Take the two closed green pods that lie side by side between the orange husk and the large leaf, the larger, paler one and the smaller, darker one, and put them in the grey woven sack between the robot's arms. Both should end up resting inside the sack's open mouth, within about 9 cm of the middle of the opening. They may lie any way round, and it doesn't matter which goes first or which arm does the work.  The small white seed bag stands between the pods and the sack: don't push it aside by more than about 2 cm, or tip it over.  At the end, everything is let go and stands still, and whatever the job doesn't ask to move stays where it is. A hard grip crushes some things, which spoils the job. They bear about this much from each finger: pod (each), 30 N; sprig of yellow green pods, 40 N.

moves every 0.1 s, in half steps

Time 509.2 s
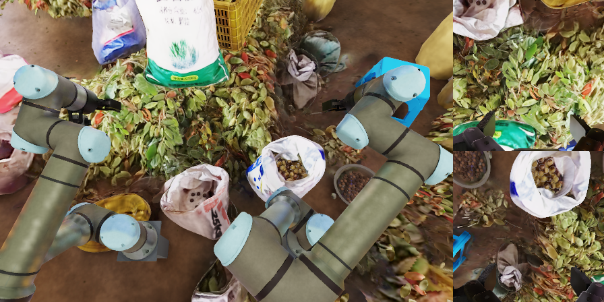C561 R595666385502588548400503499087 L393670388501589546400501500088

L501512514500494498468
L501526528501488494468
L501544548499476490470
L502552557499470486487
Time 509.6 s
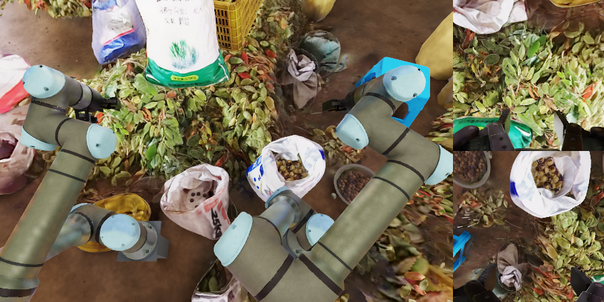C561 R595666385502588548400503499087 L393674392501589546400504493056

L501558564500462484500
L501560564500460482500
L501560564500454480500
L501558564500452478500
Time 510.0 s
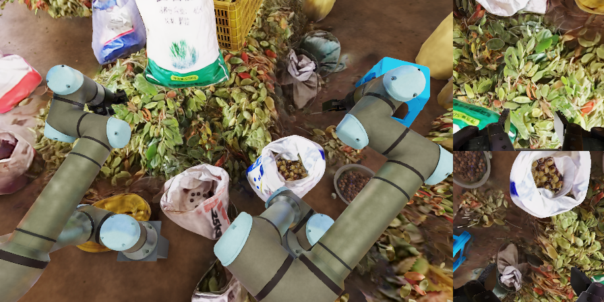C561 R595666385502588548400503499087 L394686406499589546408517465056

L501558564500448476500
L499558564500446476500
L502560562501444474500
L500558562501444474500
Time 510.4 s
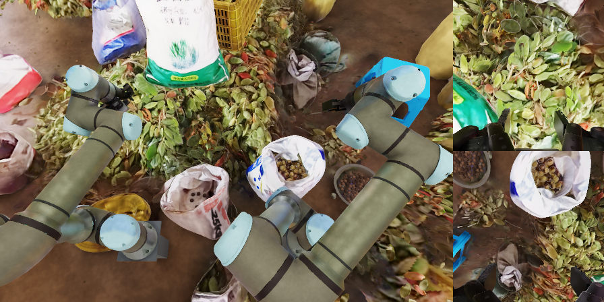C561 R595666385502588548400503499087 L394696418497589546429531436056

L502560562501444474500
L501558564501442474500
L501556566501442474500
L501556566501444474500
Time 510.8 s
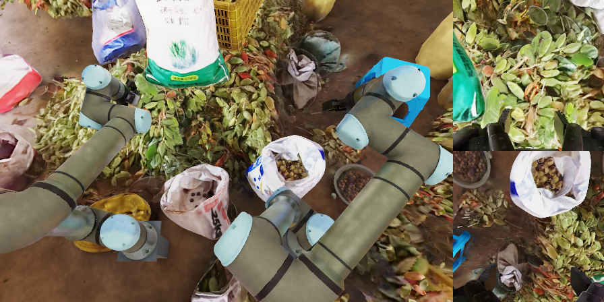C561 R595666385502588548400503499087 L395707429496589545462540416056

L501556564500448476500
L501556564500448478500
L501556564500450478500
L501558564500452478500
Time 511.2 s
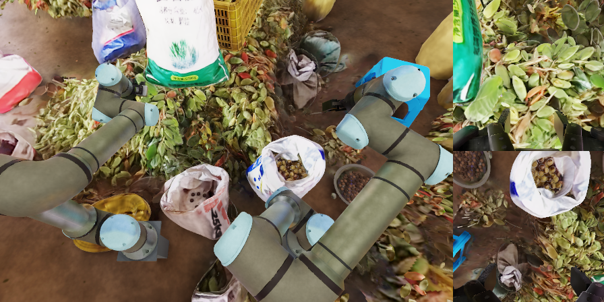C561 R595666385502588548400503499087 L395718441494590543497543410056

L500560562500458480500
L500562560500462482500
L498566558501470486500
L498568556501476490500
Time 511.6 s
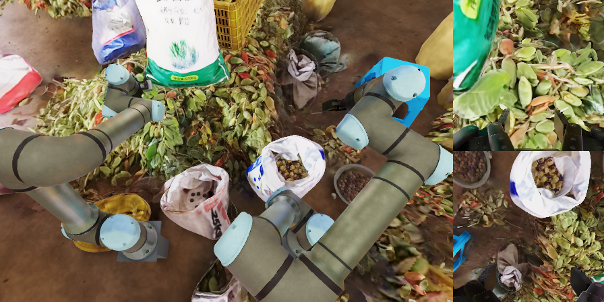C561 R595666385502588548400503499087 L395729452494591542522542412056

L496578556501488494500
L496586558
L495582550
L496572542
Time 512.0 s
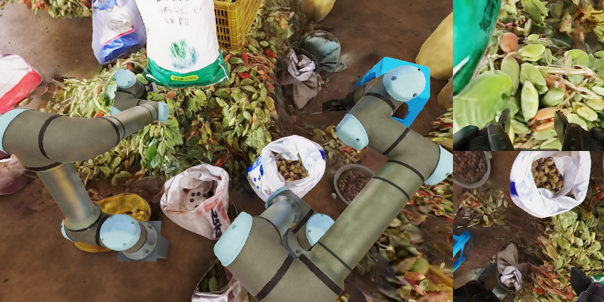C561 R595666385502588548400503499087 L395744461495591542526542413056

L497552528
L498540520
L499518510
L498506504
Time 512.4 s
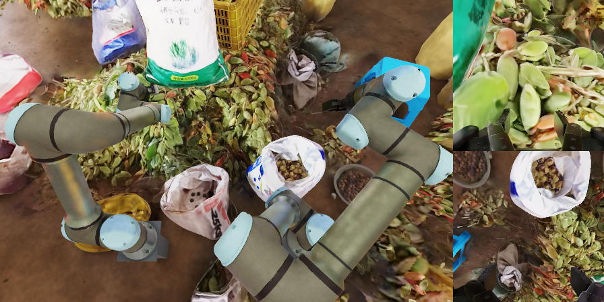C561 R595666385502588548400503499087 L394751465495591542526542413056

hold
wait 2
L499516510490500499500
L498534520480500498500
L497550526470500497500
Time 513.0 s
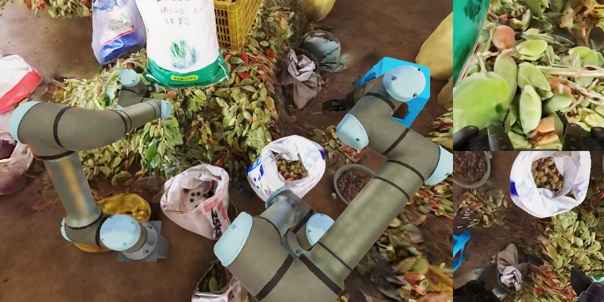C561 R595666385502588548400503499087 L394754467495594535526535410056

L496554524468500497500
L496548520480500498500
L496544516492500499500
L499536510
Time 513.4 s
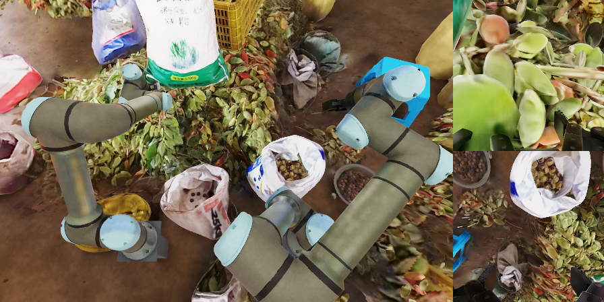C561 R595666385502588548400503499087 L394763470497597524527524407056

L499534508
L499518506
L500508504
hold
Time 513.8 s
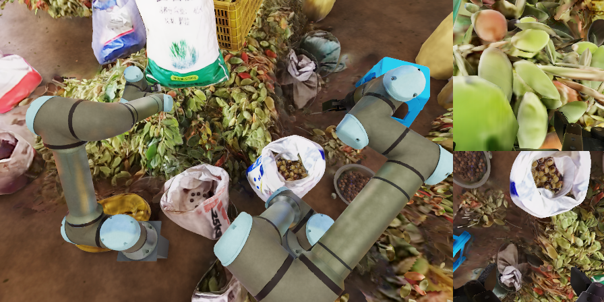C561 R595666385502588548400503499087 L393766471497597524527524407056

hold
hold
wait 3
L500502500500500500474
L500502500500500500474
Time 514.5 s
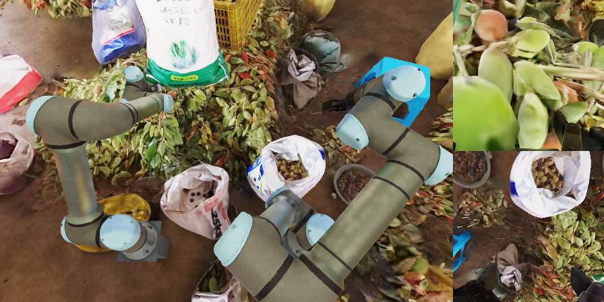C561 R595666385502588548400503499087 L393766471496597524527524407046

L500502500500500500475
L500500500500500500493
hold
hold
L500480500
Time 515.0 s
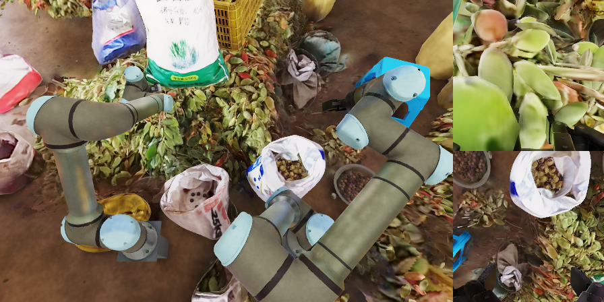C561 R595666385502588548400503499087 L393766471496597524527524407031

L500460500
L503434494
L505422488
L512424479
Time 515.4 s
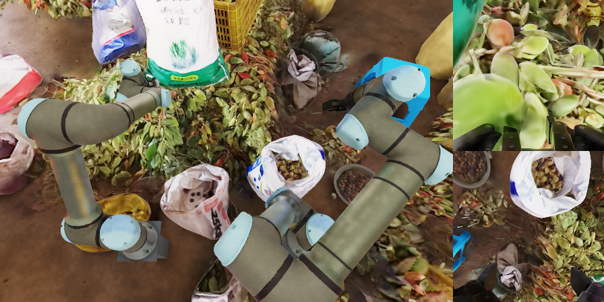C561 R595666385502588548400503499087 L394755470497597524527524407031

L517434474
L514462481
L507482491
hold
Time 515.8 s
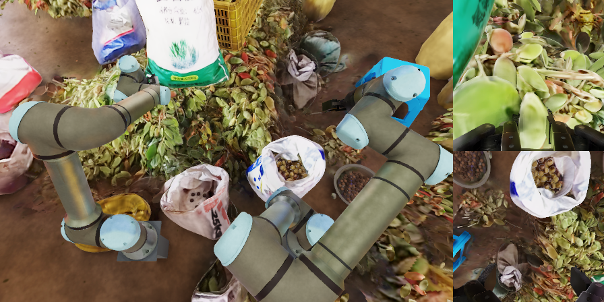C561 R595666385502588548400503499087 L396749467497597524527524407031

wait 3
R500500520 L514496485
R500500540 L523496470500504500500
R500500562 L548494441500508500500
R501500570 L562492424500512500500
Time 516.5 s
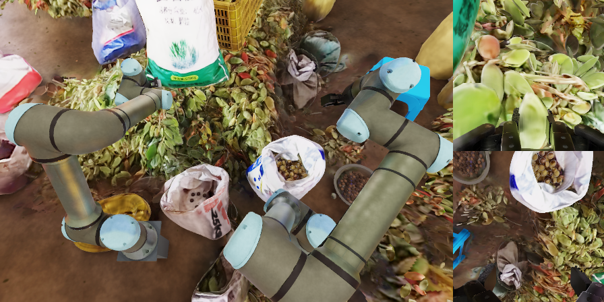C561 R595666393502588548400503499087 L401748460497597524524524406031

R500500560 L583490402498514498500
R499500544 L587490394498518498500
R500498520 L594494385498520498500
R501498510 L594496385498522498500
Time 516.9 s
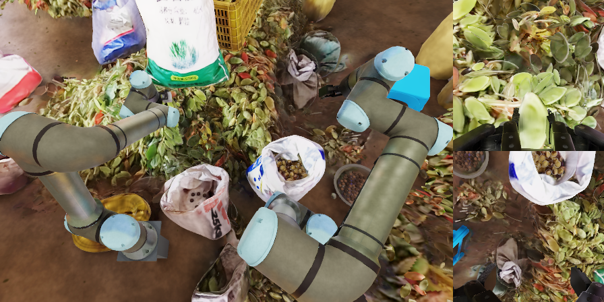C561 R595666400502588547400503499087 L417747440501597523513522403031

L596498385498524498500
L596500387498526498500
L598504388498526498500
L596506387498526498500
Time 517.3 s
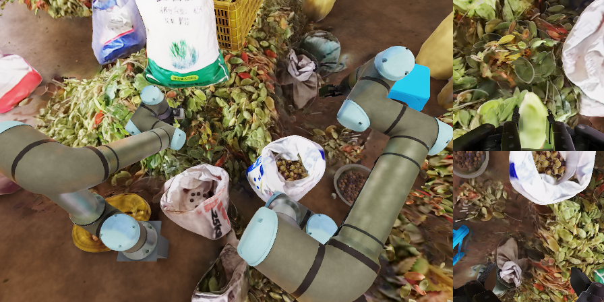C561 R595666400502588548400503499087 L435747419505598521498521402031

L598508388498528498500
L598510388498530498500
L598512388496530496500
L598514388496530496500
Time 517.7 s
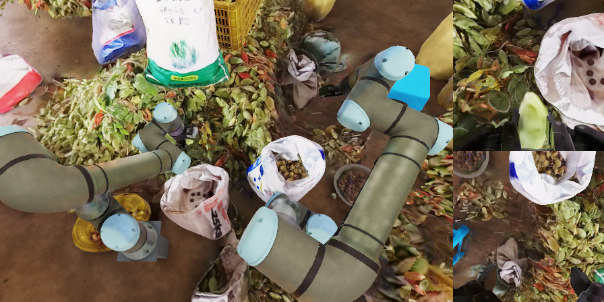C561 R595666400502588548400503499087 L450749400510598518482520404031

L596514385496532496500
L596514385498532498500
L591516383498532498500
L589516381498530498500
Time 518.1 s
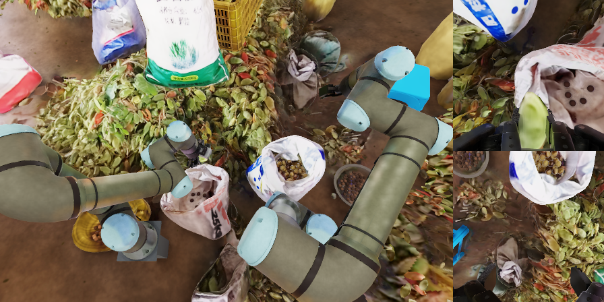C561 R595666400502588548400503499087 L470752377515598513461518410031

L583518378496532498500
L581518374496532498500
L572522371496532498500
L566522366498530496500
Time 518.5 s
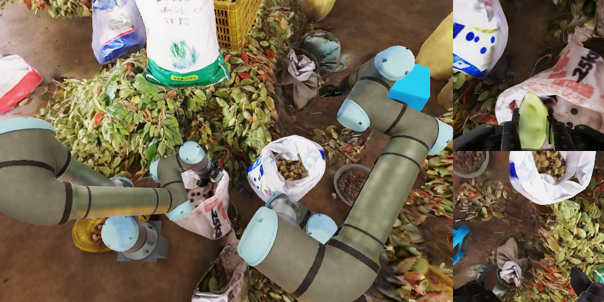C561 R595666400502588548400503499087 L484756353519598508444517419031

L556524365498528496500
L548524362498528498500
L535526359496528498500
L527528356496528498500
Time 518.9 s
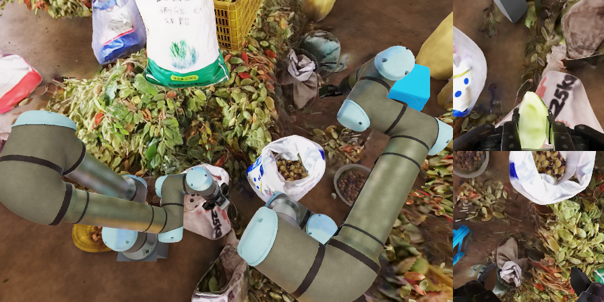C561 R595666400502588548400503499087 L492760328522598503431517430031

L511530354498526498500
L501532355498524498500
L487532356498522498500
L483532357498522498500
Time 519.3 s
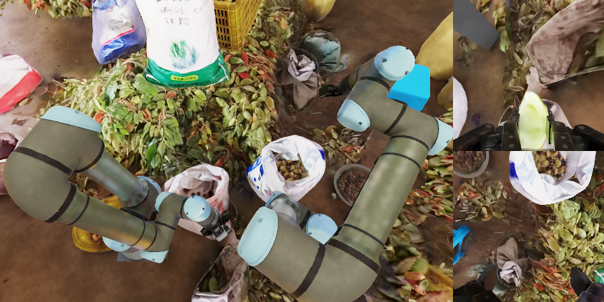C561 R595666400502588548400503499087 L492766301523597498421517441031

L481538357498520500500
L482544359498518500500
L488558380498514500500
L492568399500510498500
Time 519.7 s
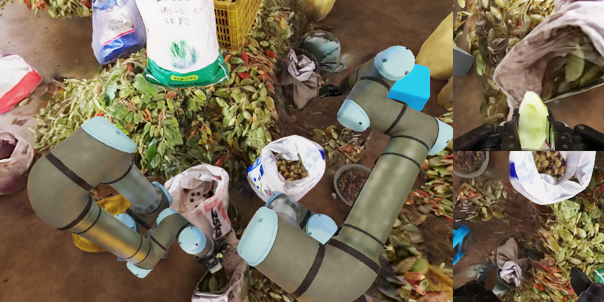C561 R595666400502588548400503499087 L489775277523597494415517450031

L499582428
L504590442
L512598465
L515600471
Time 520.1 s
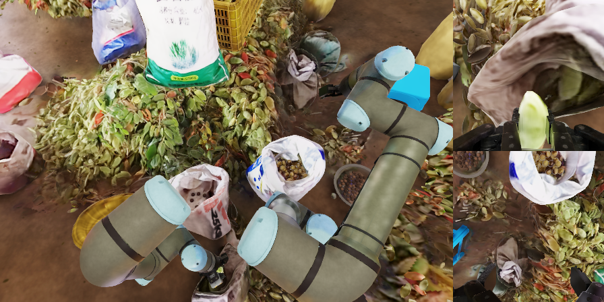C561 R595666400502588548400503499087 L490789267524597494415518451031

L514590481
L512578485
L511558489
L511548493
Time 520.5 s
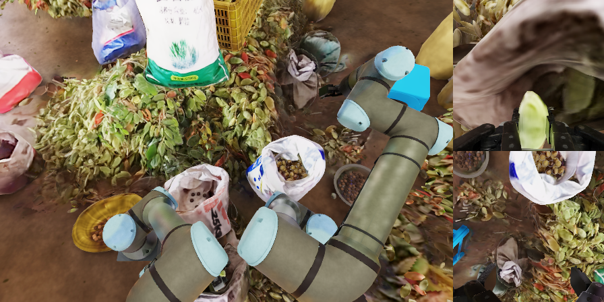C561 R595666400502588548400503499087 L493804264524597494415518451031

L509536495
L508532499
L504518498
L502508500
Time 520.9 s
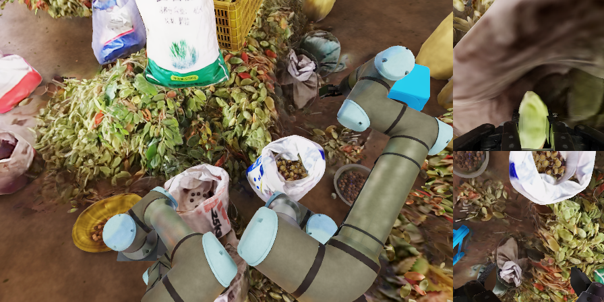C561 R595666400502588548400503499087 L494809264524597494415518451031

hold
hold
L500500500500500500525
L500500500500500500525
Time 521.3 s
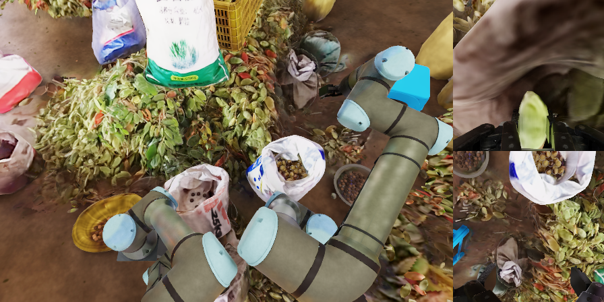C561 R595666400502588548400503499087 L494809264524597494415518451038

L500498500500500500525
L500498500500500500511
L496480504
L493462507
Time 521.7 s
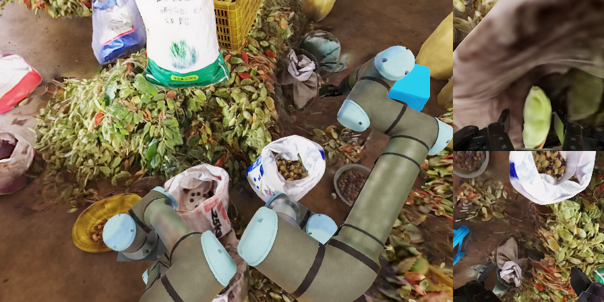C561 R595666400502588548400503499087 L493807264524597494415518451056

L487424513
L484402516
L483376532
L483368545
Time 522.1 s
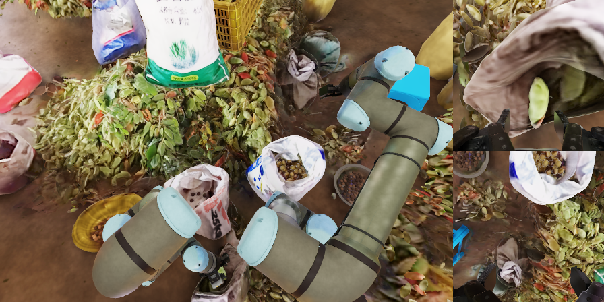C561 R595666400502588548400503499087 L490789268523597494415518451056

L490374573500498500500
L496388594500494500500
L508418621502488500500
L515436630504484498500
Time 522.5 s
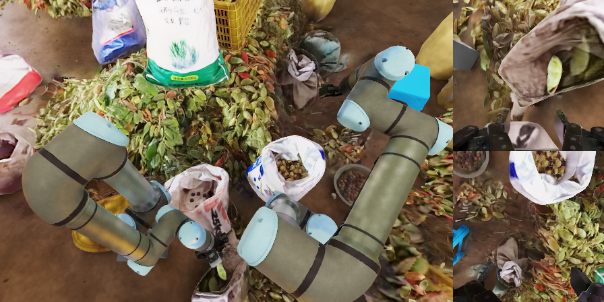C561 R595666400502588548400503499087 L490770287523597496417518447056

L515458642506480499500
L513462644506478499500
L505466647506476499500
L499466645506476499500
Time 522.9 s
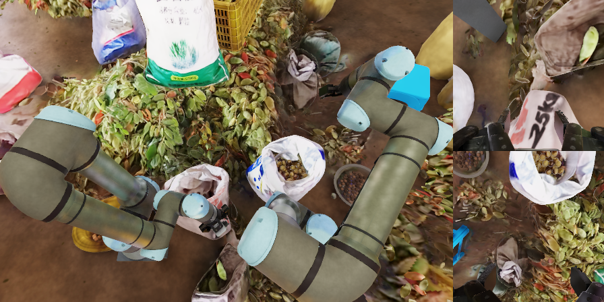C561 R595666400502588548400503499087 L492764313524597504425521437056

L489468646506474499500
L483468647506474499500
L471468646508472499500
L463468645508472497500
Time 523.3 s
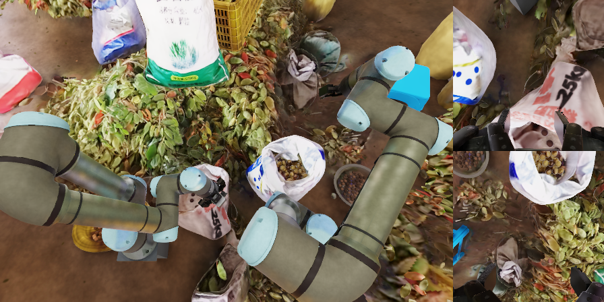C561 R595666400502588548400503499087 L488758340523596512437524426056

L453470640508470499500
L447470639508468499500
L438472634510468499500
L430474631510468499500
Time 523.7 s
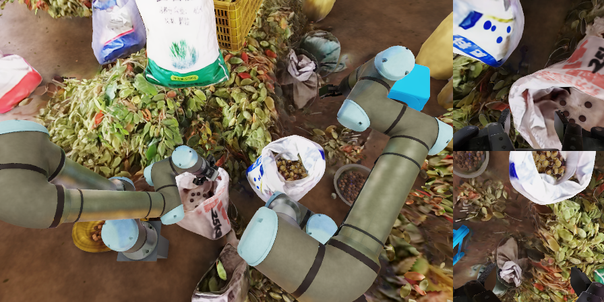C561 R595666400502588548400503499087 L478753365521595522453529417056

L423474627510468499500
L419474624508468499500
L409476621508468497500
L405476619508468497500
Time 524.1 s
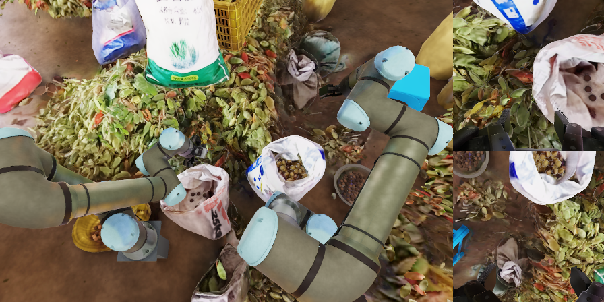C561 R595666400502588548400503499087 L464749385517594530469534411056

L404478615510468499500
L404476615510468499500
L404478615508468499500
L401478616508468499500
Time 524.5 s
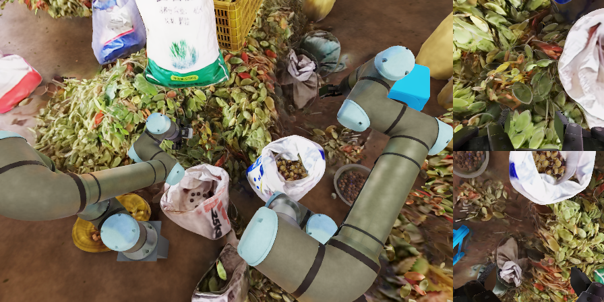C561 R595666400502588548400503499087 L447745405511592538488539409056

L405480617508470499500
L405480619508472499500
L409480621508474499500
L411482621506474499500
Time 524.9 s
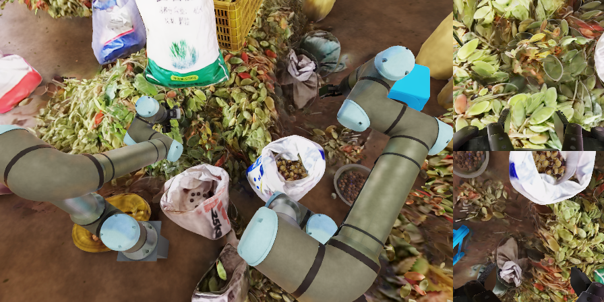C561 R595666400502588548400503499087 L428741430504590544507544411056

L415484624506476499500
L417486626506476499500
L422490629506480501500
L426490631506480501500
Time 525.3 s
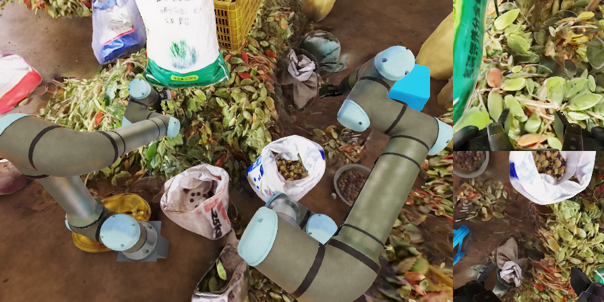C561 R595666400502588548400503499087 L415739450498588548519547414056

L435506622504484500500
L444520611502486500500
L461540584502494500500
L475548566
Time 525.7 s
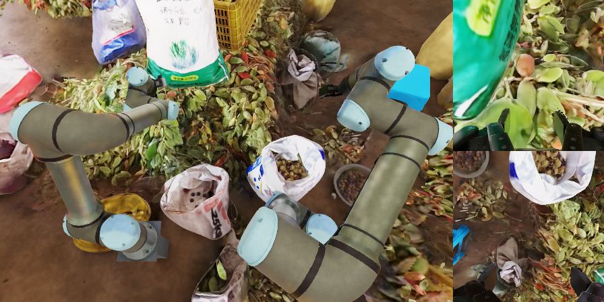C561 R595666400502588548400503499087 L404743472494587549526549417056

L488544539
L493534527
L495516512
L497506506
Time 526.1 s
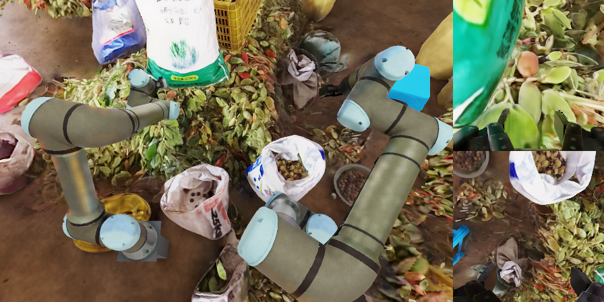C561 R595666400502588548400503499087 L403749476494587549525549417056

hold
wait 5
L495512510493502489500
L492524517486504480500
L489536525475506467500
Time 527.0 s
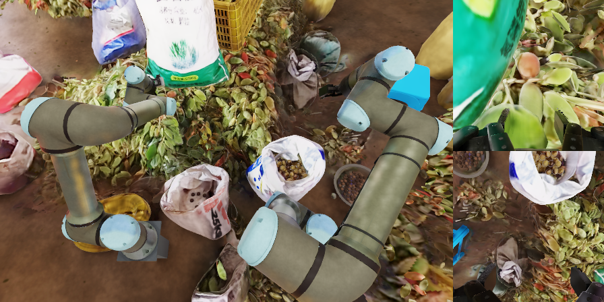C561 R595666400502588548400503499087 L402751479502589545528542414056

L493540525470508461500
L493540525472508463500
L496542522479506472500
L500540516489502487500
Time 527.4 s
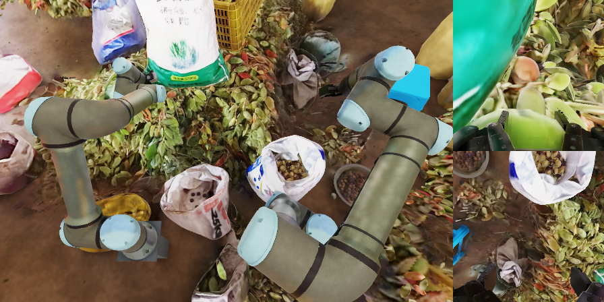C561 R595666400502588548400503499087 L401757483523593530531522407056

L501536514495500493500
L505532509
L507528511
L504518504
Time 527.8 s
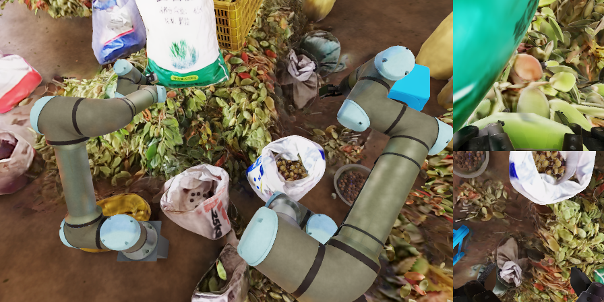C561 R595666400502588548400503499087 L402763485524593528531520407056

L504510502
hold
hold
hold
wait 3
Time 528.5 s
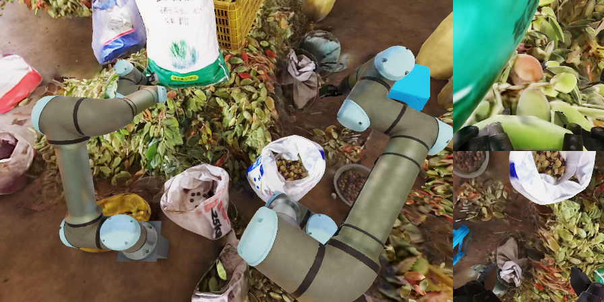C561 R595666400502588548400503499087 L402763485524593528531520407056

hold
L500500500500500500478
L500500500500500500478
L500500500500500500480
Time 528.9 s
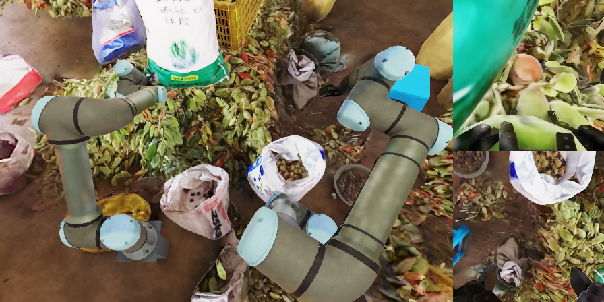C561 R595666400502588548400503499087 L402763485524593528531520407036

hold
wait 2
L500482498
L503464494
L508440477
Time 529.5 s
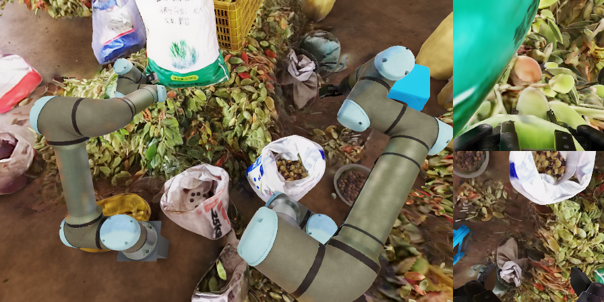C561 R595666400502588548400503499087 L402760484524593528531520407035

L516430461
L519436452
L517444455
L509468473
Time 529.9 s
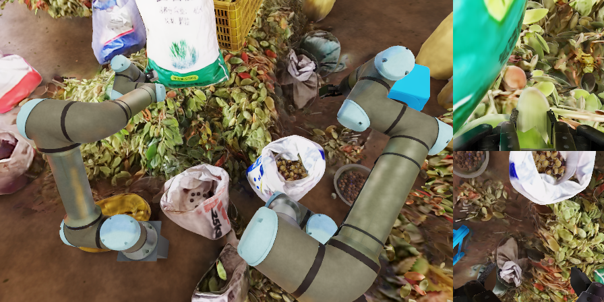C561 R595666400502588548400503499087 L405750476524593528531520407035

L503484488
hold
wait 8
L508498483500502502500
L516496463500504502500
